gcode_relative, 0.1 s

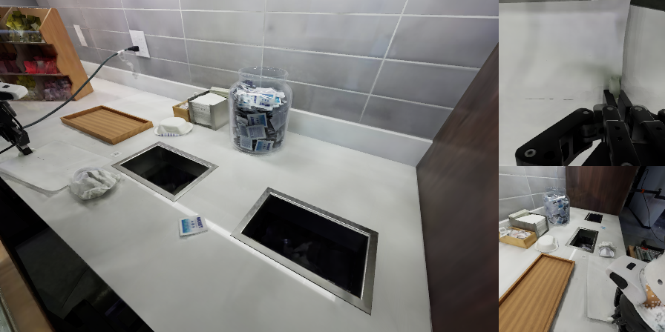R 275 347 21, -1 2 -100, -21 98 2, 9. Camera 231 -573 398, 66 43 -61, 56 -83 2

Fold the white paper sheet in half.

G91 G1 X-0.7 Y4.4 Z21.0 A0.0 B0.0 C0.0 S0.0
